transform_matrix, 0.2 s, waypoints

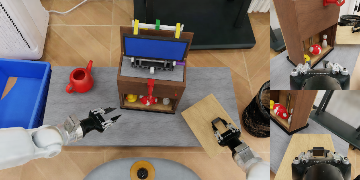R 397 -310 269, 82 21 -53, 44 -82 36, 32. L 421 99 308, 52 -69 -50, -80 -59 -1, 35. Camera 84 27 1233, 43 0 -90, 0 -100 0
right matrix: 0.357 0.444 0.822 0.397 0.532 -0.820 0.212 -0.310 0.768 0.361 -0.529 0.269; gripper: 0.032
left matrix: 0.290 -0.804 0.519 0.421 -0.407 -0.594 -0.694 0.099 0.866 -0.010 -0.500 0.308; gripper: 0.035

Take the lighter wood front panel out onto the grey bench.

right matrix: 0.425 0.360 0.831 0.425 0.392 -0.900 0.190 -0.317 0.816 0.245 -0.524 0.253; gripper: 0.000
left matrix: 0.305 -0.795 0.525 0.422 -0.395 -0.607 -0.689 0.063 0.866 0.003 -0.499 0.297; gripper: 0.036
